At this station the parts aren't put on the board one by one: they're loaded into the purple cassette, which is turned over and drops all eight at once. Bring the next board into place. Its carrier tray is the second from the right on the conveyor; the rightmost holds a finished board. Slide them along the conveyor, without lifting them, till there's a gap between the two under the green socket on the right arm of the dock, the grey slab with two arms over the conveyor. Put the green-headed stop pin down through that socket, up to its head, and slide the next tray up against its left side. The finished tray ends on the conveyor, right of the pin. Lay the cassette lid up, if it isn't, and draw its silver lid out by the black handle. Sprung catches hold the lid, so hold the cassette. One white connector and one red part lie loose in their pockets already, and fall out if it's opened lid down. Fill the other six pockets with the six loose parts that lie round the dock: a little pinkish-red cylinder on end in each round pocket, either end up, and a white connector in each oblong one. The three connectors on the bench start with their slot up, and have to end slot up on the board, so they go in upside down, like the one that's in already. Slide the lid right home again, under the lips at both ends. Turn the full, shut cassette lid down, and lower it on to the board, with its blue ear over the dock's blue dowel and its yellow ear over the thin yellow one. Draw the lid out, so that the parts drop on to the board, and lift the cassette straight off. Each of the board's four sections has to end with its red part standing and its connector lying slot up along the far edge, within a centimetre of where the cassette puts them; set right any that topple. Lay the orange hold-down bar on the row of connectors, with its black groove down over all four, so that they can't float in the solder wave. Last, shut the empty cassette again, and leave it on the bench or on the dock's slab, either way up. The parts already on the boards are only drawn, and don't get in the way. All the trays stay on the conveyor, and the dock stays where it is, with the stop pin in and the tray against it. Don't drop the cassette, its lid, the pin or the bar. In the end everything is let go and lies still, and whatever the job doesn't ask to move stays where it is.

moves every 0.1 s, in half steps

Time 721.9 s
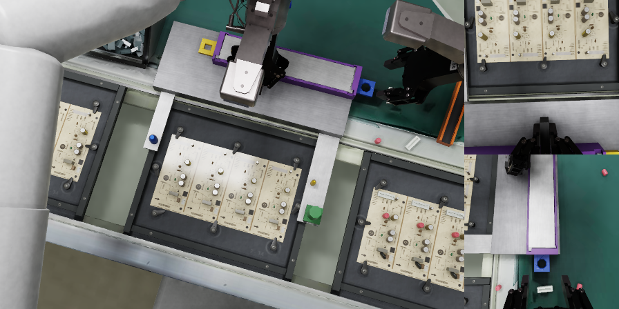C578 R553699323451586514527500596043e613632238 L503705321491594467404500527012e453606300

R473546501
R481536499
R483532507
R486526502500500500485
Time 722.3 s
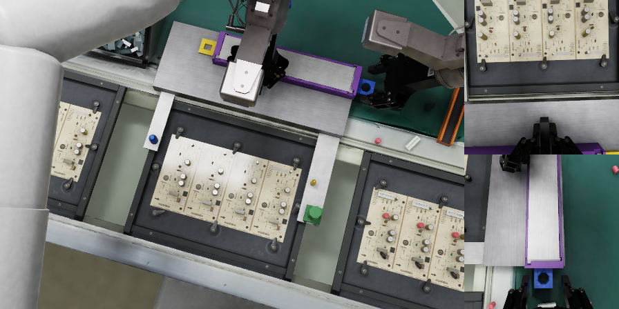C578 R549706323451586513527500596043e610635240 L503705321491594467404500527012e453606300

R493514498500500500485
R499504498500500500462
R499504498500500500470
R499502498500500500475
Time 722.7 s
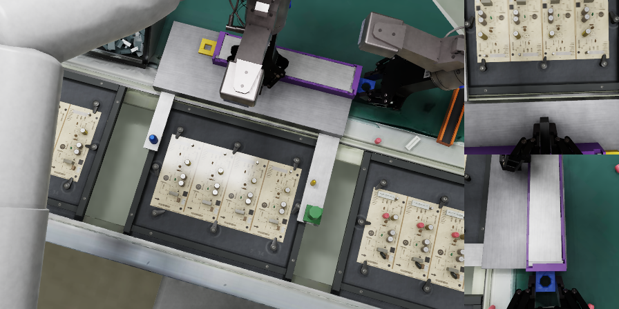C578 R549707323451586513527500596026e610636240 L503705321491594467404500527012e453606300

R499502498500500500475
R499502498500500500475
L496502486
L493500475
L491500465
L491500467
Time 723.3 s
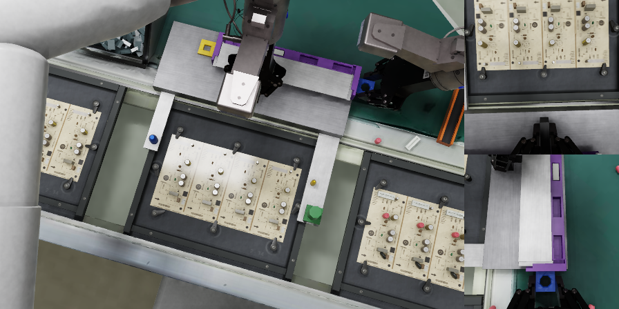C578 R548707323451586513526500596026e610636240 L502705317491594468404499527012e450604300

L494500477
L497500480
L497500482
Re502490501 L496500485501500498490
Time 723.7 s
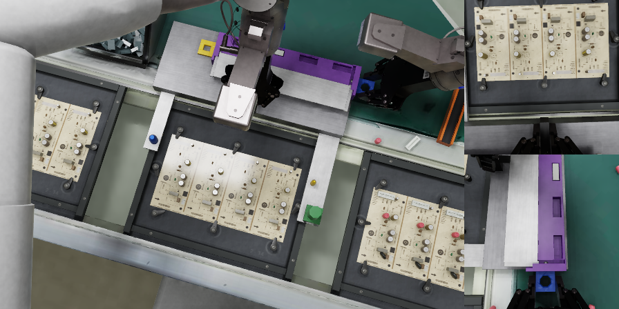C578 R548707323451586513527500596026e610636240 L501705313490594468404500527012e447603300

Re503488503 L497500490
L499500488
L499500488504500499490
L498502486
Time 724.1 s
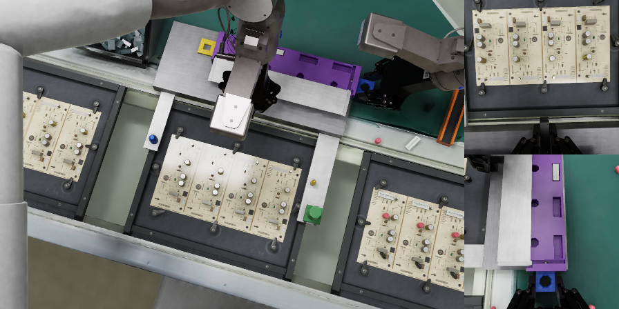C578 R548707323451586513527500596026e610635240 L500706311491595470404500527012e445602300

L499500490
hold
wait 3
L502498501
L503498503
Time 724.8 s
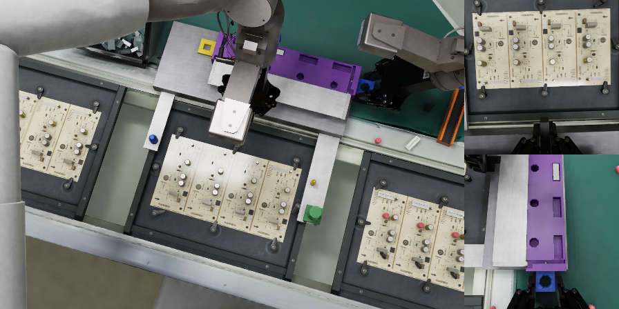C578 R548707323451586513527500596026e610635240 L500706311491595470404500527012e444601300

R502502499500500500516 L503498503500500500516
R502502499500500500516 L501498502500500500516
R500500500500500500514 L500500500500500500513
R493492504
